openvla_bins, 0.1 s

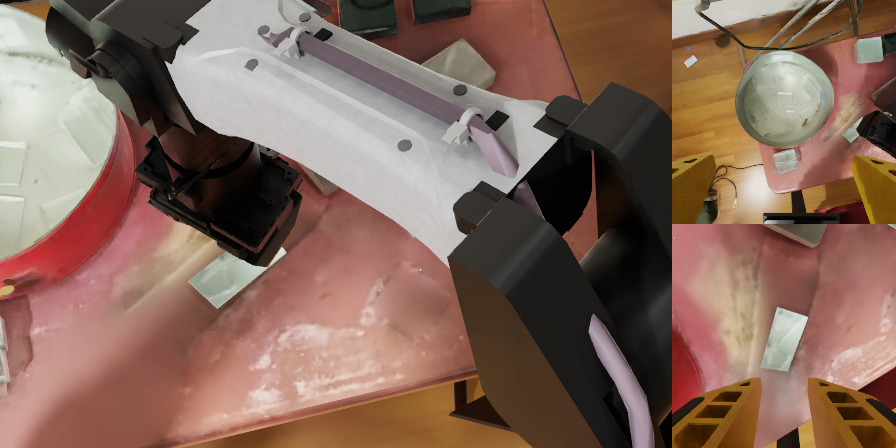R -75 2 683, 1 41 91, 85 47 -22, 31. L -274 -92 469, -1 -7 100, 100 1 1, 94. Camera 701, 1 -40 -91

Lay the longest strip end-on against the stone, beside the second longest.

126 130 129 128 133 140 81 128 128 128 128 128 128 255
